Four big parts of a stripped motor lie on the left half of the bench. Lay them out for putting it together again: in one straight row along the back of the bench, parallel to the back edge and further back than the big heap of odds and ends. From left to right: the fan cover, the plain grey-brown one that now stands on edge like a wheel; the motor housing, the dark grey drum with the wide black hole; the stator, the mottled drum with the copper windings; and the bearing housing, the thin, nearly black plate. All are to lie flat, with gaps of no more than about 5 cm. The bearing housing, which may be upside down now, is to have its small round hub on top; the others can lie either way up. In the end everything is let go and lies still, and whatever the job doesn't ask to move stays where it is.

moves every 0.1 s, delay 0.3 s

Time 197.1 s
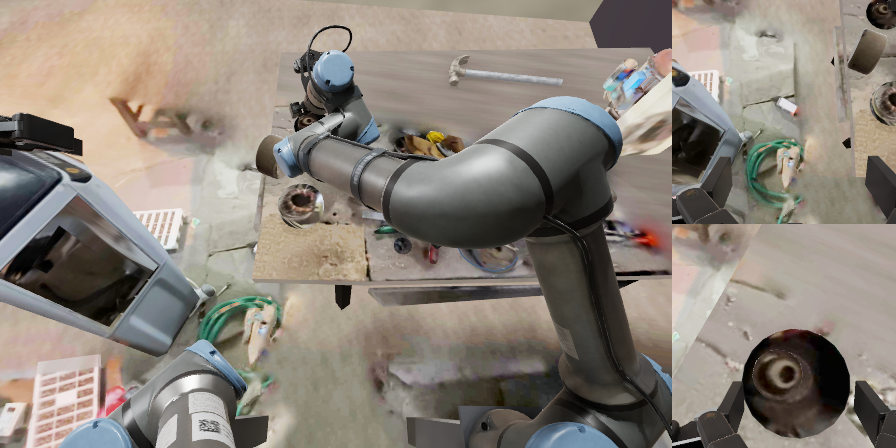C561 R481674439479582553593500537074 L403588331500588547600500499087

R484524510
R488522509
R495518507
R497515505
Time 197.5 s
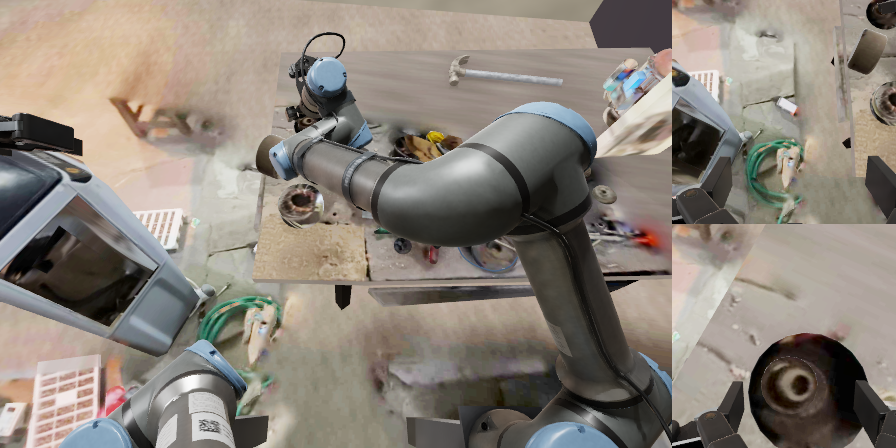C561 R476680442478582553593500538074 L403588331500588547600500499087

R499511503
R499507502
R500503501500500500460
R500501500500500500460
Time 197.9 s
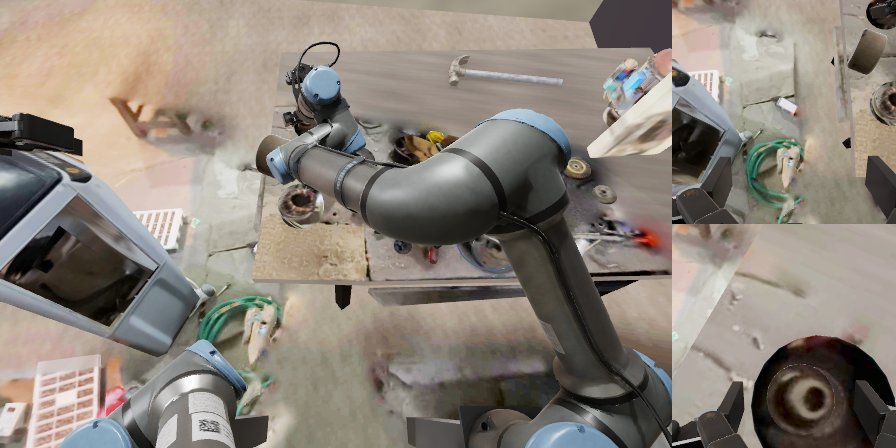C561 R474687444478582553593500538074 L403588331500588547600500499087

R500501500500500500460
R501501500500500500460
R500501500500500500460
R500501500500500500460
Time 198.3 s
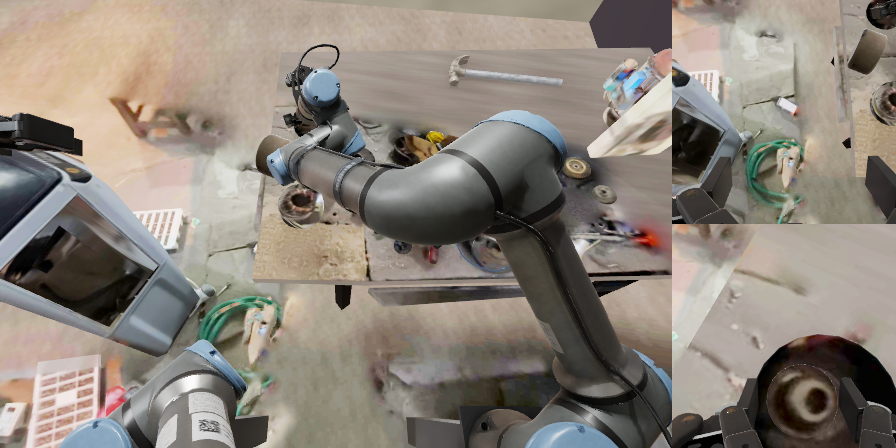C561 R474688444478582553593500538053 L403588331500588547600500499087

R500501500500500500460
hold
hold
hold
